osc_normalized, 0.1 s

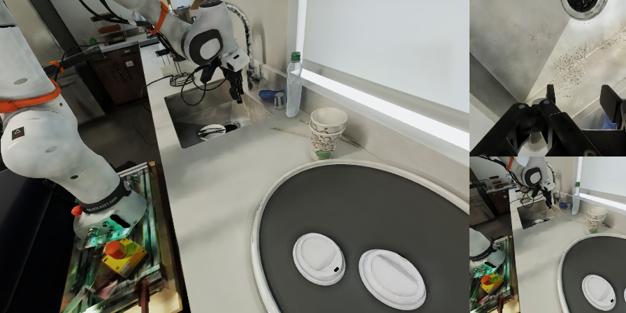R 553 223 69, 21 19 -96, 54 80 27, 51. Camera 276 -495 435, 20 71 -67, 91 -39 -15

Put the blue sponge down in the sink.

[0.124, -0.057, 0.026, 0.114, -0.060, -0.042, -0.15]
